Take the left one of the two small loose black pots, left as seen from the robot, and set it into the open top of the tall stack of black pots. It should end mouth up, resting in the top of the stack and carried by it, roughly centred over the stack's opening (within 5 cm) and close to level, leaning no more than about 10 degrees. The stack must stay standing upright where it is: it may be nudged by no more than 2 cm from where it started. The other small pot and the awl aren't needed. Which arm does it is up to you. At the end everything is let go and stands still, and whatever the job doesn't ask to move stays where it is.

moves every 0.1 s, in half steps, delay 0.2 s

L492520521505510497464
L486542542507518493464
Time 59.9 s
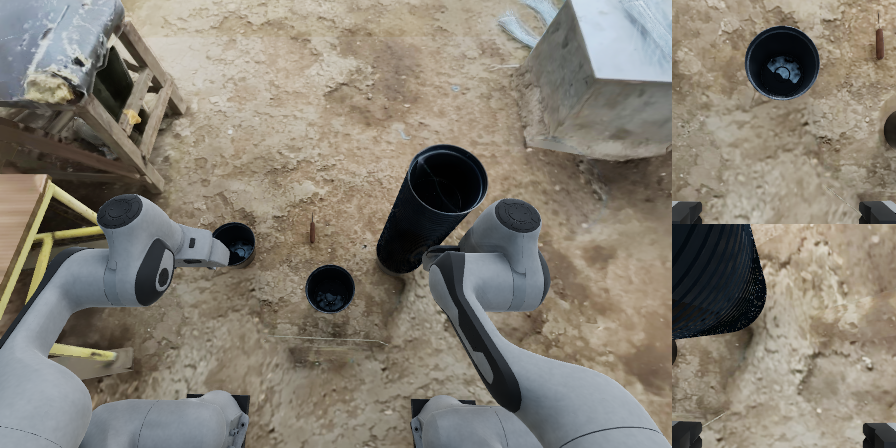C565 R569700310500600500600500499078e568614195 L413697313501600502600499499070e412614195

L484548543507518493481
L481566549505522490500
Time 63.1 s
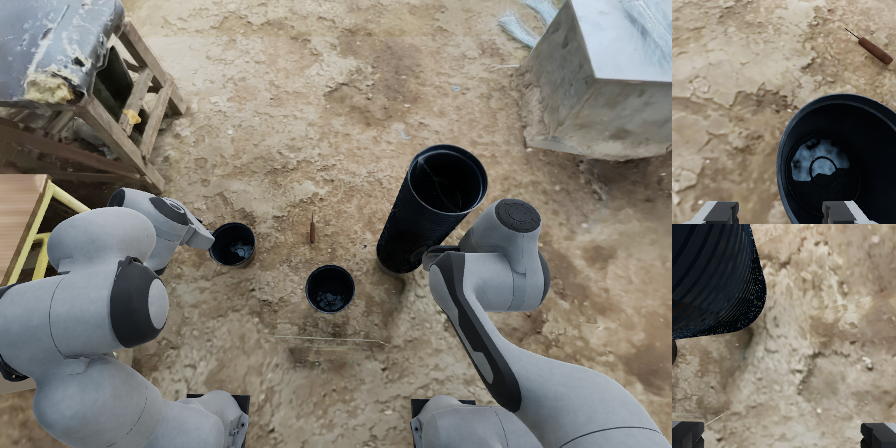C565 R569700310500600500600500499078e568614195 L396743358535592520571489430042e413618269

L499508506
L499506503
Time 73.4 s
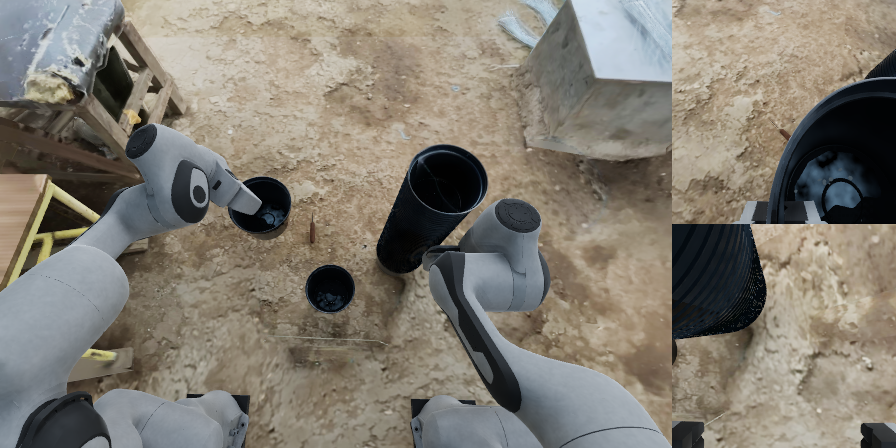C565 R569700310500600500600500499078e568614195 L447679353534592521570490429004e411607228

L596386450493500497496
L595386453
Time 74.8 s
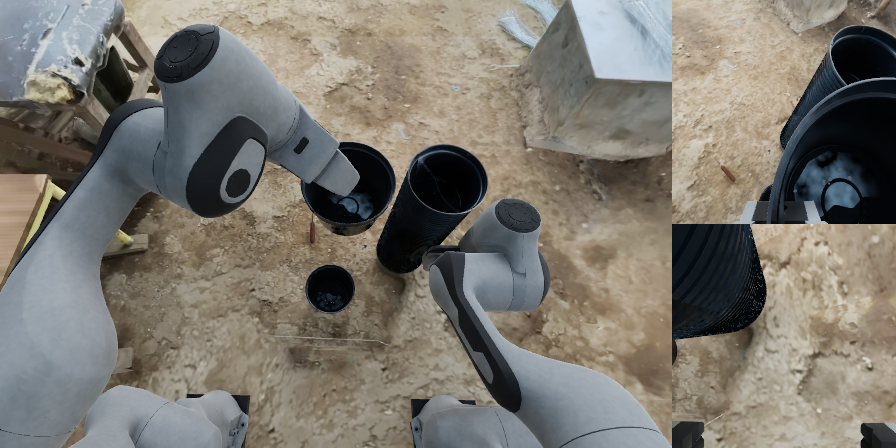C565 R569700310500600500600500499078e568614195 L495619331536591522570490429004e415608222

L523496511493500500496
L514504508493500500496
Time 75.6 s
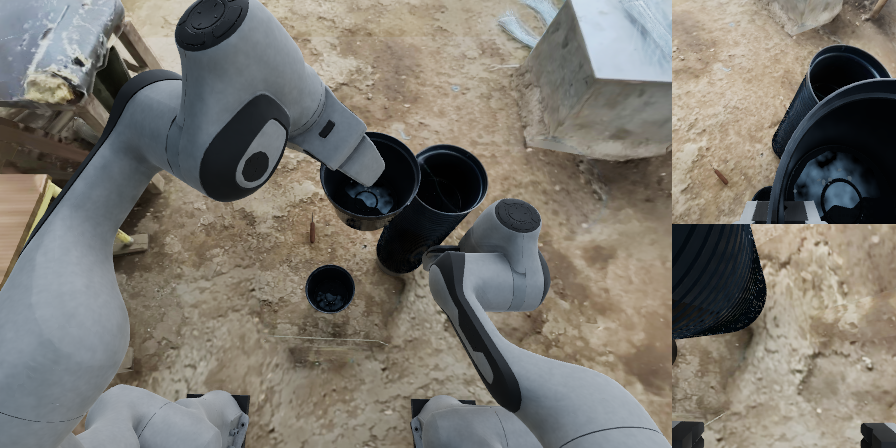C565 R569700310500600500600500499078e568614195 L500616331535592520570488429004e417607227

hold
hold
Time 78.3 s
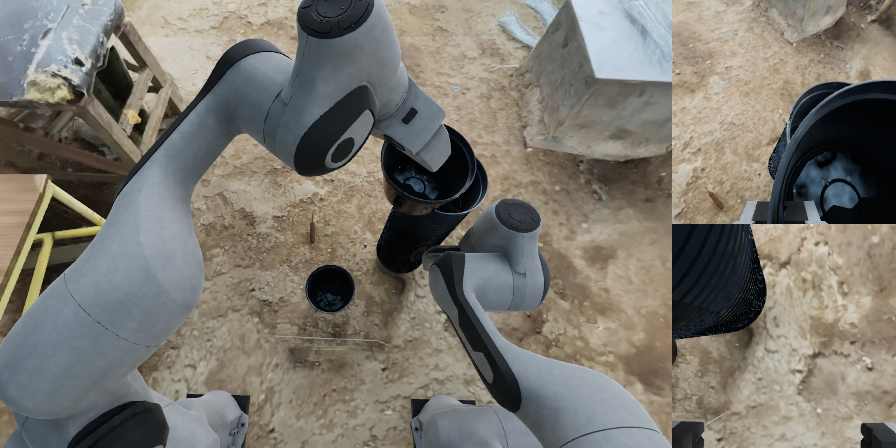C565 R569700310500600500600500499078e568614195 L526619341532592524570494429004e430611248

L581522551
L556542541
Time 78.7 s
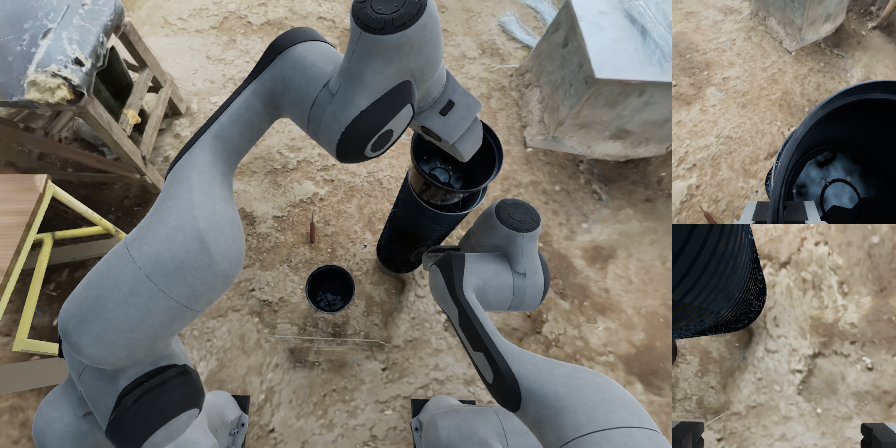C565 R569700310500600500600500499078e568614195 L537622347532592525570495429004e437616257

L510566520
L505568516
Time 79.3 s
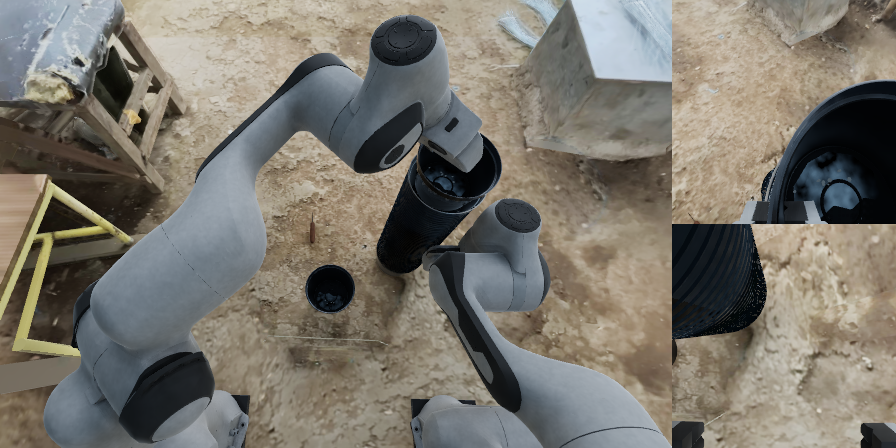C565 R569700310500600500600500499078e568614195 L540636350531592524570495428004e438617258

L489522505499500494496
L489516505499500494496
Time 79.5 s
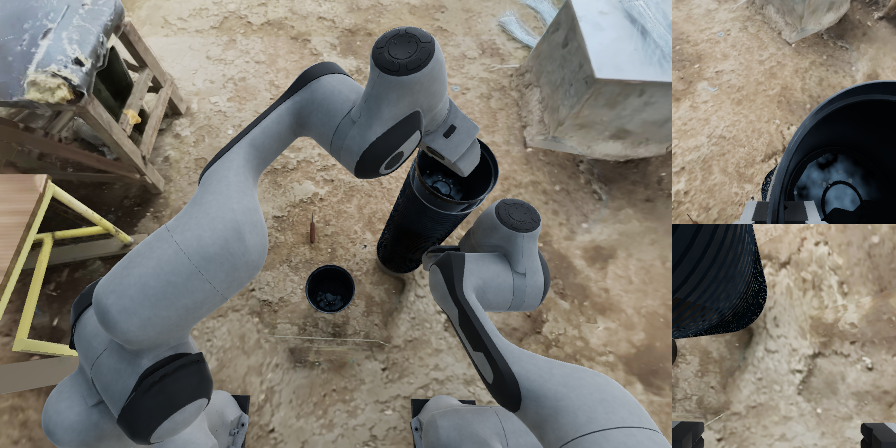C565 R569700310500600500600500499078e568614195 L540639350531592524570495429004e437617258

L490512506499500494496
L491510505499500494520
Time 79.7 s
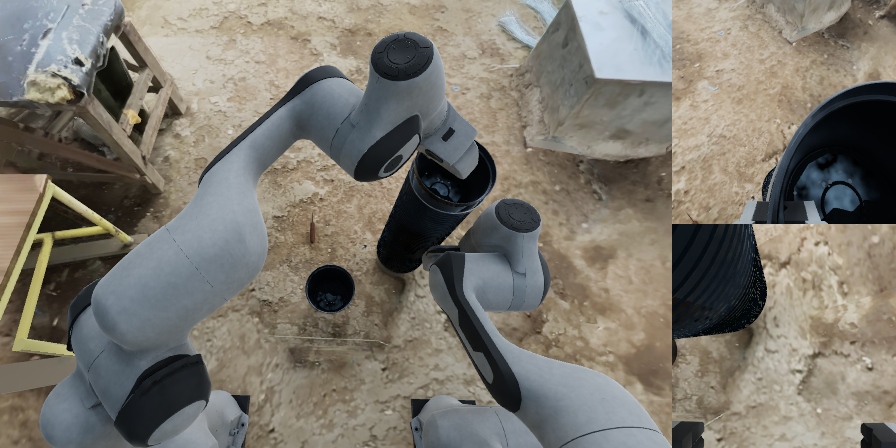C565 R569700310500600500600500499078e568614195 L540639350530592524570495429004e437616257

L493510507499500494520
L494510506499500494517
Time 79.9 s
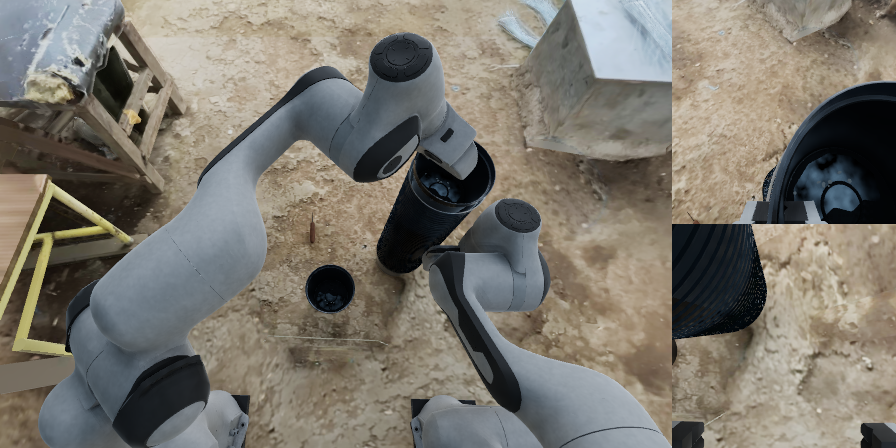C565 R569700310500600500600500499078e568614195 L539639349530592524570496429006e437616257

L495508503499500494500
L496502498
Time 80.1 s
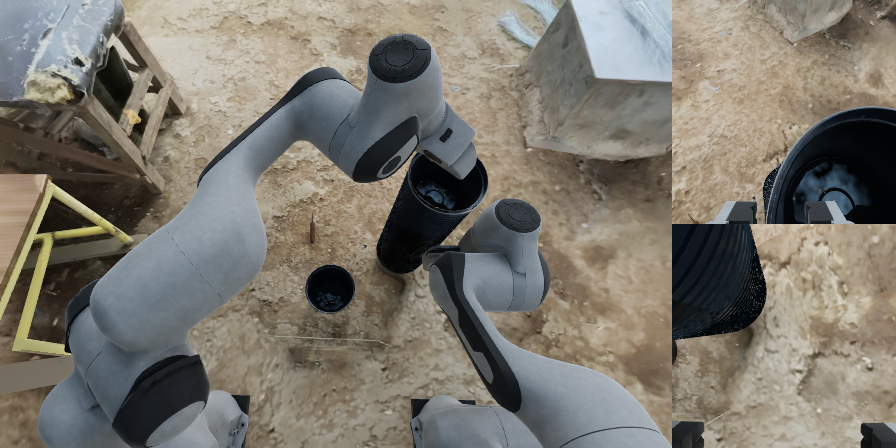C565 R569700310500600500600500499078e568614195 L539640351531592525570495429024e437616257

L497498495
L487464487
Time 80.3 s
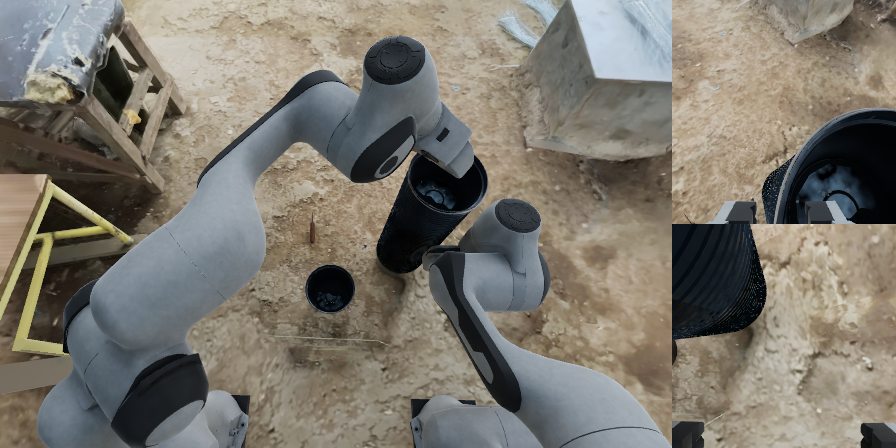C565 R569700310500600500600500499078e568614195 L539641351532591524571494430024e436616257

L477432479
L467408473
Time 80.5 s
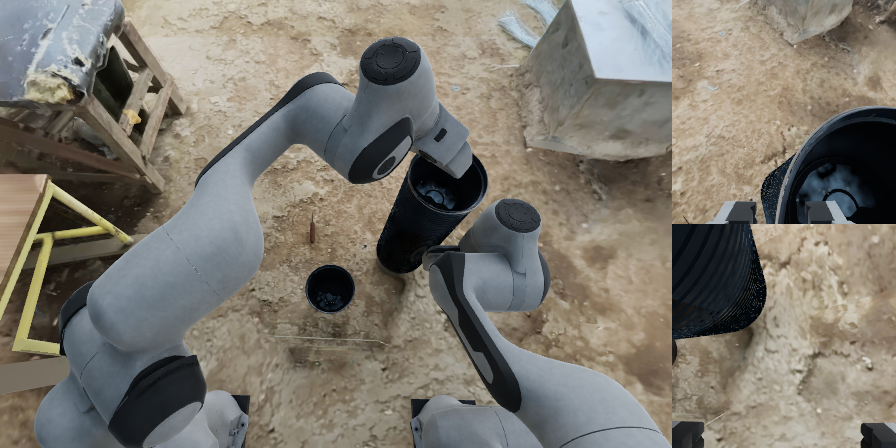C565 R569700310500600500600500499078e568614195 L538640350533591524571493429024e435615256

L460394470
L471420480
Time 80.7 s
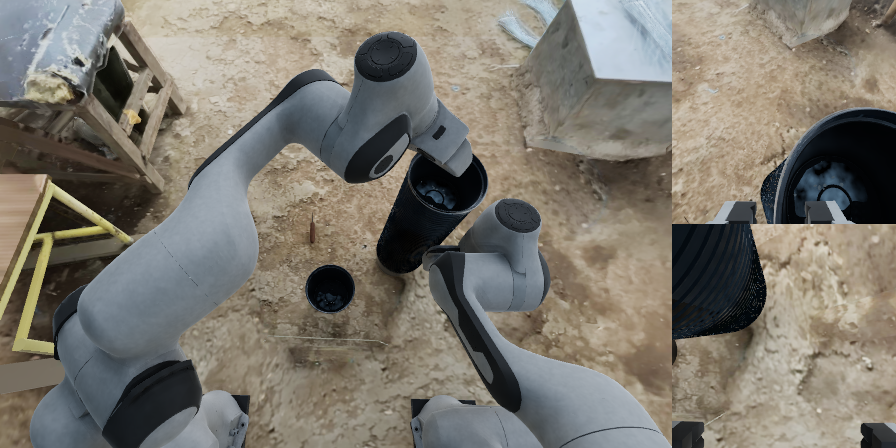C565 R569700310500600500600500499078e568614195 L536634349534591525570493429024e434614254

L486454492
L499486503
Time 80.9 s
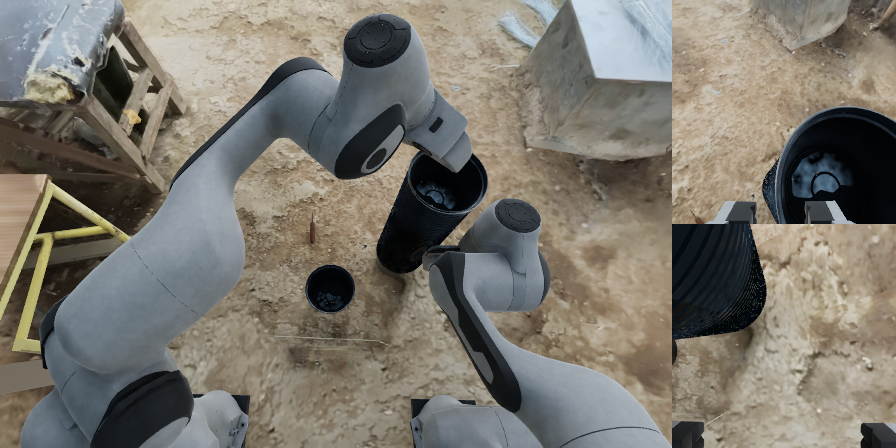C565 R569700310500600500600500499078e568614195 L533626346534591526570494429024e433613252

L505504509495502503500
L506506510495502503500
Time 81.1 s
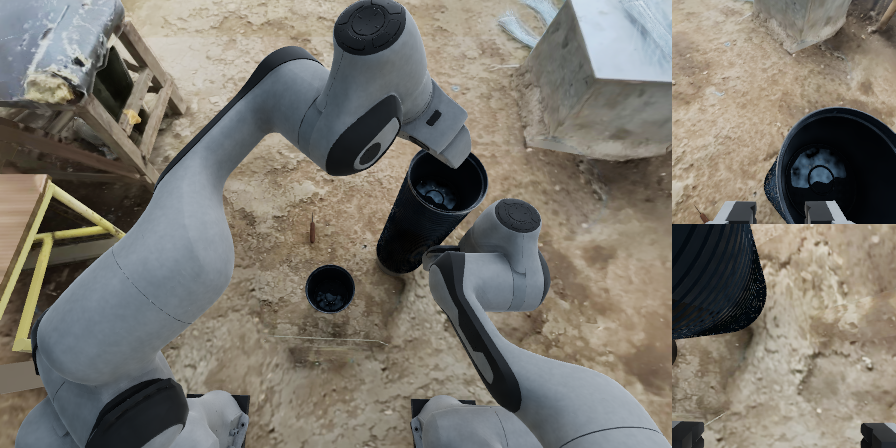C565 R569700310500600500600500499078e568614195 L532624345534591526570494429024e432613251

L507502512
L510498513
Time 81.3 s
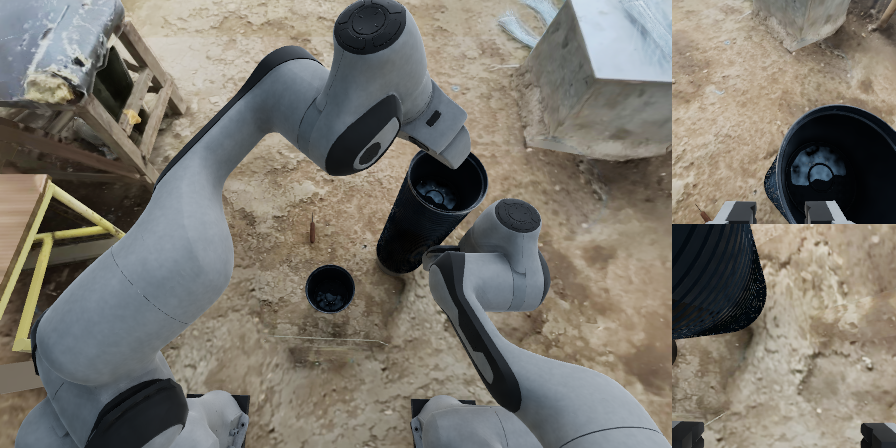C565 R569700310500600500600500499078e568614195 L532625345533591525570494429024e432613252

L509496511
L508494505
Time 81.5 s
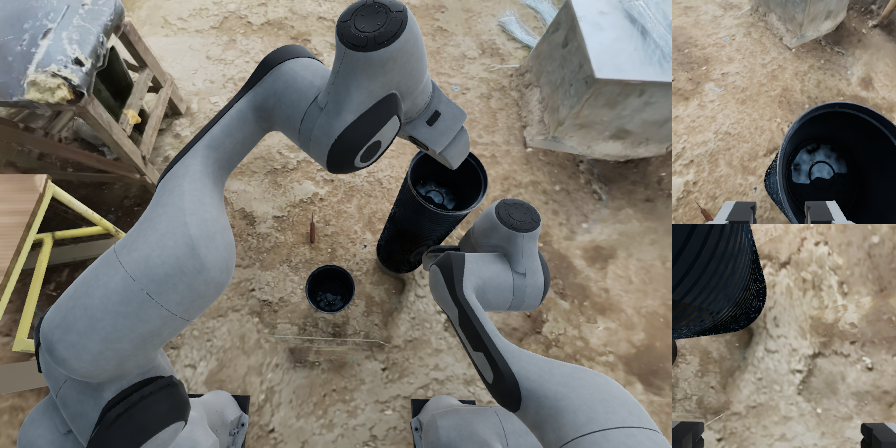C565 R569700310500600500600500499078e568614195 L532625345533591524570494429024e433613252

L504496500
L504496495
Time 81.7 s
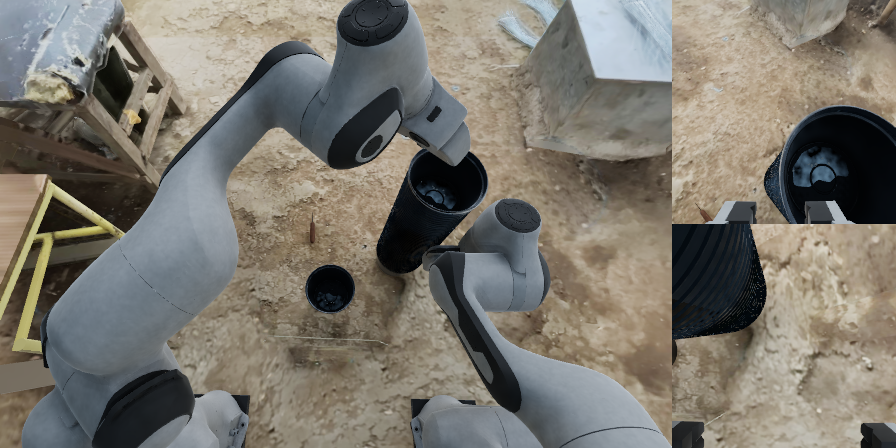C565 R569700310500600500600500499078e568614195 L532625347533591523570493429024e434614254

L501498494
hold
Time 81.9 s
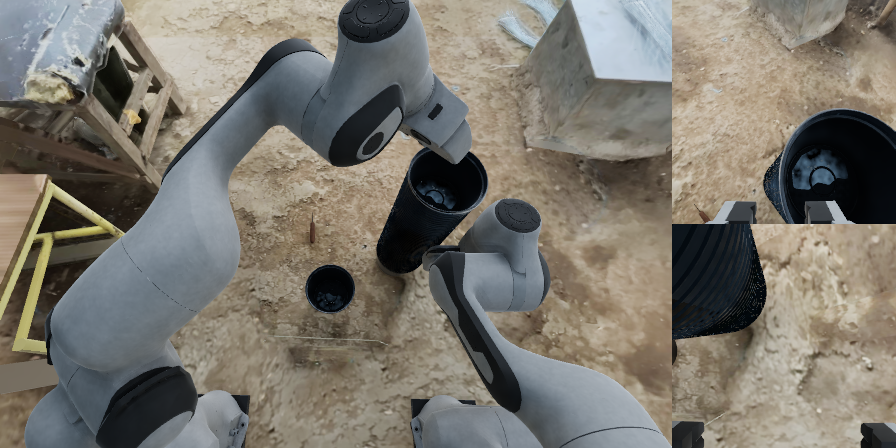C565 R569700310500600500600500499078e568614195 L533625347533591523570493429024e434614254

hold
L496502500
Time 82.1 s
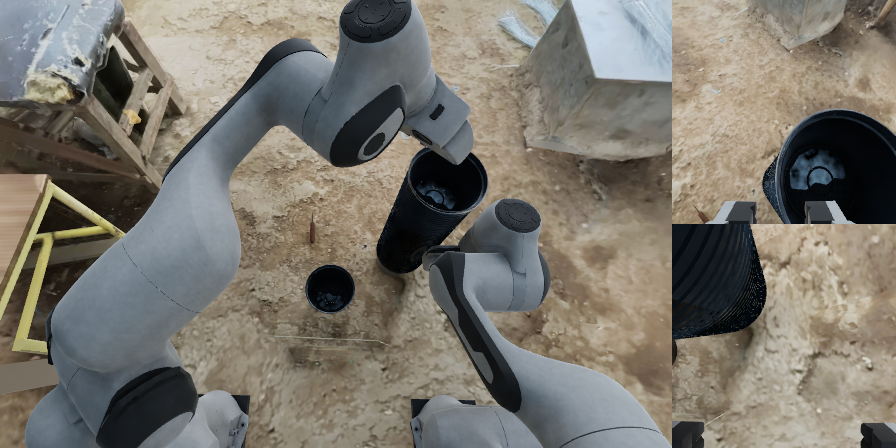C565 R569700310500600500600500499078e568614195 L533624346533591523569493428024e434614254

L496502500
L496502500
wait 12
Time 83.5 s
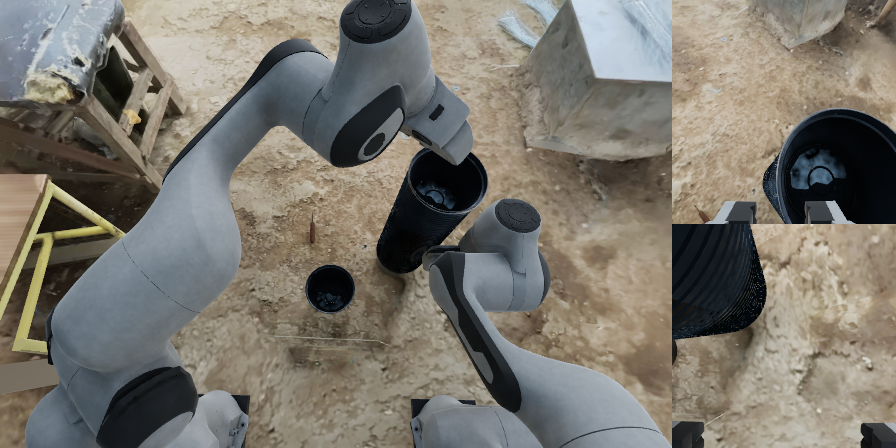C565 R569700310500600500600500499078e568614195 L533625346533591523570493429024e434614254

hold
hold
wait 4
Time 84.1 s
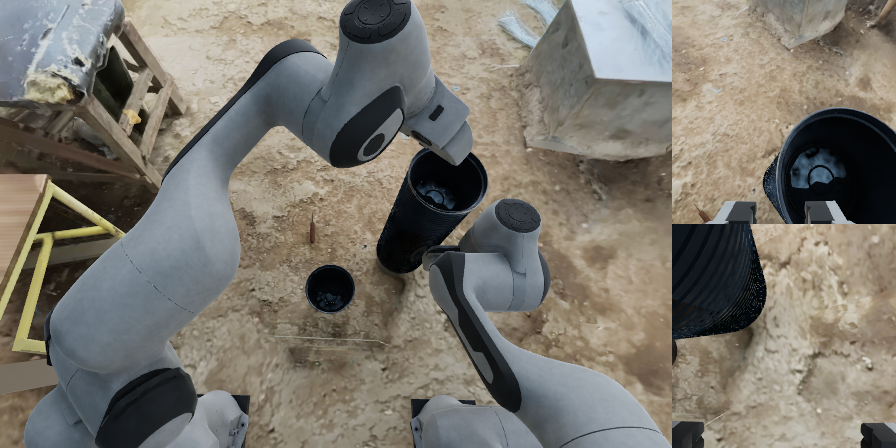C565 R569700310500600500600500499078e568614195 L533625346533591523570493429024e434614254

hold
hold
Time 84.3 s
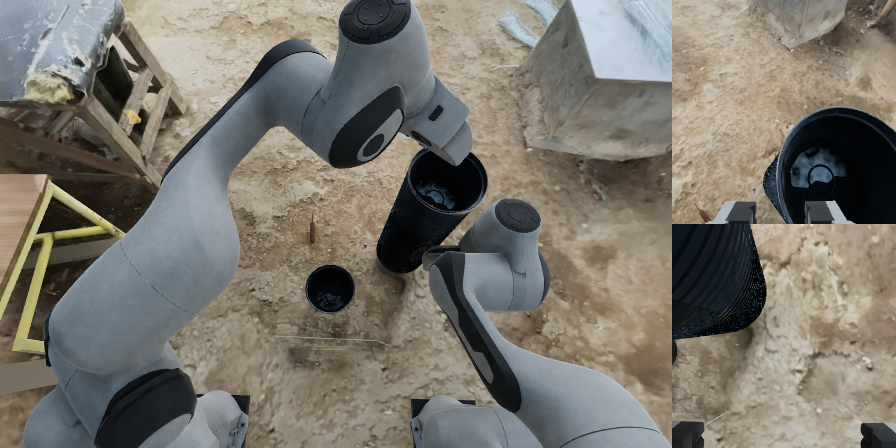C565 R569700310500600500600500499078e568614195 L533625346533592523570493429024e434614254

hold
hold
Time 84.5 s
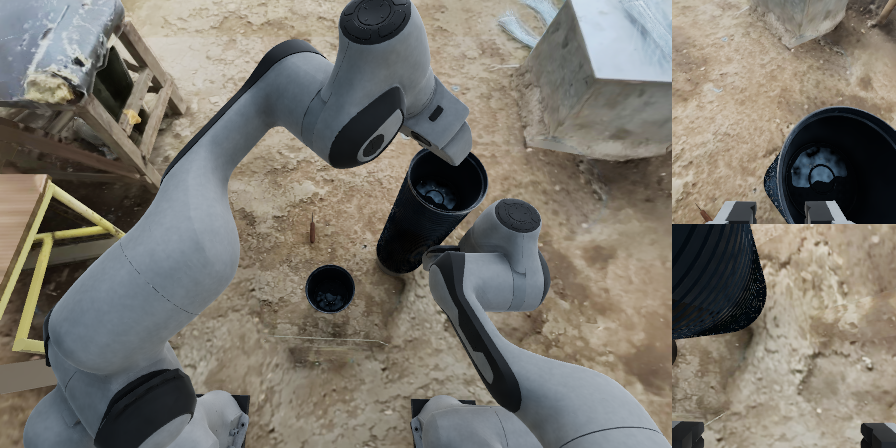C565 R569700310500600500600500499078e568614195 L533625346533592524570493429024e434614254

done
